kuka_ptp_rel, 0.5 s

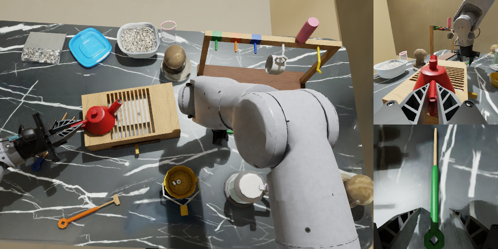R joints 7 -100 -76 -69 -91 -42 -31, 416 -155 12, -5 -42 -91, -99 13 0, 40. L joints -85 32 109 -71 -56 -28 -62, 387 274 116, 52 -84 -14, -85 -53 0, 9. Camera 164 3 854, 30 -3 -95, 3 -100 4

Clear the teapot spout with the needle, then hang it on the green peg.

R: PTP_REL {A1 0.08, A2 0.04, A3 0.00, A4 -0.23, A5 0.00, A6 0.08, A7 0.06}
R: GRIP(0.0)
L: GRIP(0.0)
